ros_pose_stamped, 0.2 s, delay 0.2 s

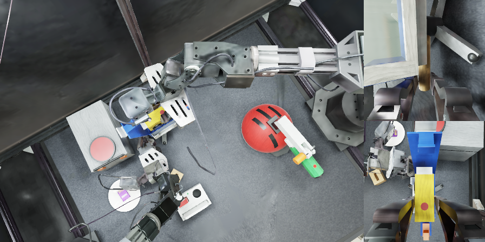R 261 43 183, -2 44 -90, 100 3 -1, 28. L 258 116 39, 90 -5 -44, -44 1 -90, 16. Camera 131 52 753, 15 -8 -99, -51 -86 0
right_pose: {position: {x: 0.2612, y: 0.0433, z: 0.1826}, orientation: {x: -0.680, y: -0.698, z: -0.156, w: 0.164}}
right_gripper: {position: 0.0283}
left_pose: {position: {x: 0.2583, y: 0.1157, z: 0.0393}, orientation: {x: -0.585, y: 0.613, z: -0.389, w: 0.362}}
left_gripper: {position: 0.0164}

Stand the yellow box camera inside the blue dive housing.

right_pose: {position: {x: 0.2674, y: 0.0355, z: 0.1627}, orientation: {x: -0.686, y: -0.692, z: -0.158, w: 0.163}}
right_gripper: {position: 0.0000}
left_pose: {position: {x: 0.2583, y: 0.1158, z: 0.0392}, orientation: {x: -0.585, y: 0.612, z: -0.389, w: 0.362}}
left_gripper: {position: 0.0000}
